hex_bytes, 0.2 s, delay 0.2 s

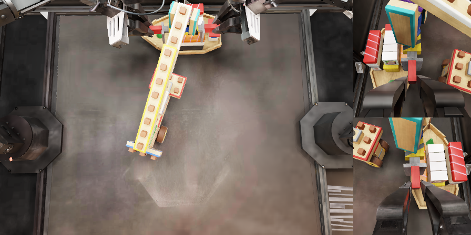R 102 533 308, -71 71 -3, -4 0 100, 12. L -70 532 303, 71 71 2, 3 0 -100, 11. Camera 697, 0 99 13, 100 0 0

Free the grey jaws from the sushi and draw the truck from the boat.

84D6D086C800800800EB27AD9317C8800800800E99
